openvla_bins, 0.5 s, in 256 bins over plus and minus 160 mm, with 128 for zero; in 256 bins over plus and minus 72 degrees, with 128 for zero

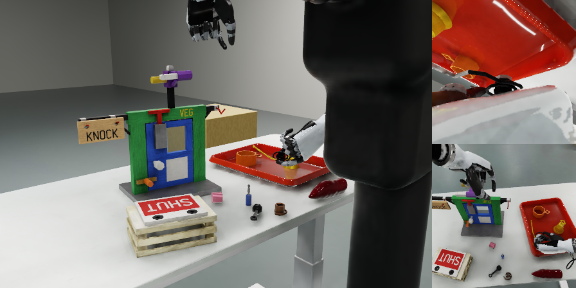R 180 34 1114, -62 49 62, -30 58 -76, 46, tips -28 99 193, -36 171 215, -42 112 160, -63 117 152, -84 123 145. L 28 -231 918, 57 80 21, -34 0 94, 36, tips 22 116 189, 23 188 198, 32 129 148, 54 134 141, 75 138 136. Camera 391, 0 -97 -25

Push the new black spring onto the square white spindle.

115 122 100 170 83 111 0 128 128 128 128 128 128 128 128 128 128 128 128 128 128 128 128 128 128 128 128 128 118 128 128 128 128 128 128 128 128 128 128 128 128 128 128 128
